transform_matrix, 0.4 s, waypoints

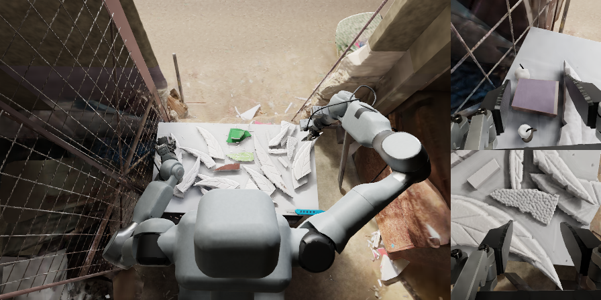R 493 -317 141, -2 24 -97, 100 9 0, 49. L 491 350 39, 68 31 -67, 42 -91 0, 53. Camera 6 13 1389, 31 2 -95, 3 -100 -1
right matrix: -0.084 0.996 -0.021 0.493 0.967 0.086 0.241 -0.317 0.242 0.000 -0.970 0.141; gripper: 0.049
left matrix: 0.603 0.423 0.676 0.491 0.284 -0.906 0.313 0.350 0.745 0.004 -0.667 0.039; gripper: 0.053

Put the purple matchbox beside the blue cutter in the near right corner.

right matrix: -0.085 0.996 -0.022 0.492 0.967 0.088 0.241 -0.317 0.242 0.000 -0.970 0.141; gripper: 0.050
left matrix: 0.606 0.422 0.675 0.486 0.284 -0.907 0.312 0.355 0.743 0.003 -0.669 0.019; gripper: 0.052
